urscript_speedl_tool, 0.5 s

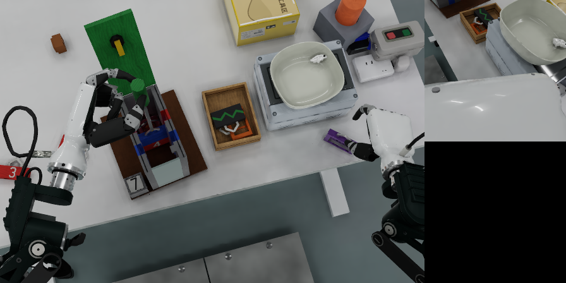R 270 986 322, -63 69 35, 33 -17 93, 42, tips -27 120 161, -31 182 177, -33 125 126, -53 131 115, -72 137 105. L -109 743 308, 90 -11 42, -42 1 91, 20, tips 30 120 194, 31 178 204, 39 130 153, 60 135 147, 81 139 140. Camera 1118, 0 96 29, 100 0 0

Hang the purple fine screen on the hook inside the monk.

speedl(in_tool([-0.085, -0.003, 0.005, -0.02, 0.08, 0.26]), a=5) # right
rq_move(126) # right
set_thumb([0.000, 0.000, 0.000]) # right
set_index([0.000, 0.000, 0.000]) # right
set_middle([0.000, 0.000, 0.000]) # right
set_ring([0.000, 0.000, 0.000]) # right
set_little([0.000, 0.000, 0.000]) # right
speedl(in_tool([0.000, 0.000, 0.000, 0.00, 0.00, 0.00]), a=5) # left
rq_move(255) # left
set_thumb([0.000, 0.000, 0.000]) # left
set_index([0.000, 0.000, 0.000]) # left
set_middle([0.000, 0.000, 0.000]) # left
set_ring([0.000, 0.000, 0.000]) # left
set_little([0.000, 0.000, 0.000]) # left
